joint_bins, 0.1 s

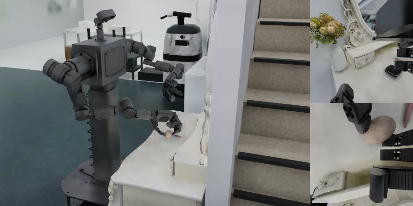R joints -114 130 -134 84 -20 -18 109, 423 5 55, 35 -36 -86, -89 -42 -19, 32, tips -59 -69 134, -67 -111 133, -41 -124 129, -6 -90 64. L joints -80 -20 -91 81 -141 -101 -2, 352 428 163, 83 -4 -55, 4 -99 13, 113, tips -60 53 145, -86 178 129, -65 206 125, -11 105 32. Camera 942 -1679 892, -32 88 -34, 94 34 0

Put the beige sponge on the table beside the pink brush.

130 127 130 123 130 133 128 68 128 128 128 128 128 128 128 128 128 128 128 128 128 128 128 128 128 128 128 227 128 128 128 128 128 128 128 128 128 128 128 128
